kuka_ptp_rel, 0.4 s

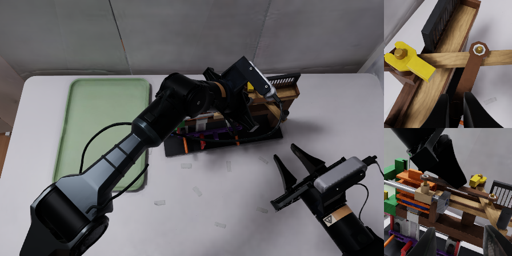R joints 25 48 -16 1 -20 -12, 267 -179 286, 88 45 -14, 47 -87 16, 35. L joints -41 122 -118 -16 48 23, 406 -113 267, 36 -60 -71, -85 -53 1, 11. Camera 67 12 864, 41 -1 -91, -1 -100 0

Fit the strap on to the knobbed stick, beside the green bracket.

R: GRIP(36.4)
L: PTP_REL {A1 -0.21, A2 1.19, A3 0.32, A4 0.19, A5 -0.87, A6 0.22}
L: GRIP(7.8)
